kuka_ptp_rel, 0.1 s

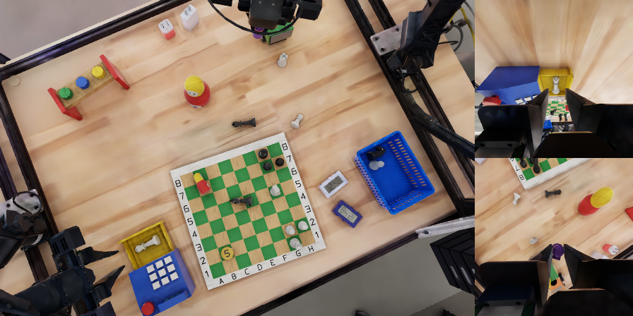R joints -34 103 89 -74 -16 -92, 156 -157 153, -19 19 -96, 55 84 6, 17. L joints -60 64 32 -44 -26 123, -136 295 75, 2 -50 -87, 100 1 1, 27. Camera -115 16 704, 10 -5 -99, -42 -91 0

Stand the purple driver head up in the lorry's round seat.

R: PTP_REL {A1 -1.73, A2 0.27, A3 0.49, A4 -0.75, A5 -0.18, A6 -1.78}
R: GRIP(3.4)
L: GRIP(25.4)
